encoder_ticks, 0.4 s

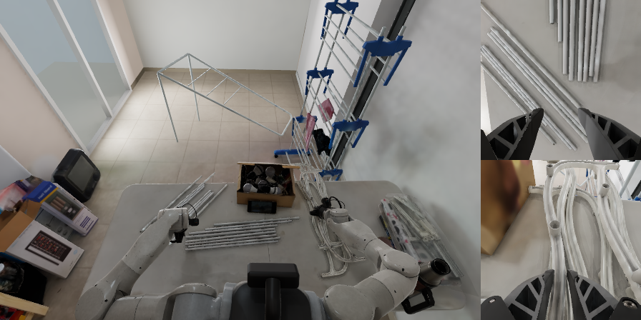R joints -25 -29 -4 -77 89 15 -9, 571 -345 69, 70 11 -71, 16 -99 0, 17. L joints 92 -11 -94 -125 21 41 -84, 365 356 220, 32 12 -94, -94 -12 -33, 39. Camera -107 80 1196, 68 1 -74, 3 -100 1
1762,1719,2003,1168,3058,2222,1943,17,3091,1924,975,625,2292,2517,1087,39

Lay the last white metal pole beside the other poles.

1763,1726,2004,1155,3059,2224,1937,26,3091,1924,975,625,2292,2517,1087,40
